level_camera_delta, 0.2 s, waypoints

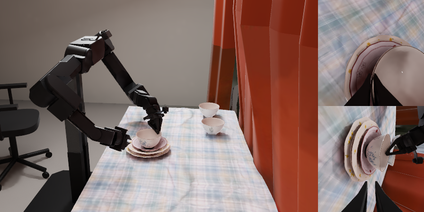R -142 695 1429, 48 48 74, 28 -88 39, 12. L -4 727 1601, 27 77 -58, -69 -27 -68, 5. Camera 813, 0 34 94, 100 0 0

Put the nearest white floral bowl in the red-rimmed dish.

R500500500500500500501 L500504500500501500495
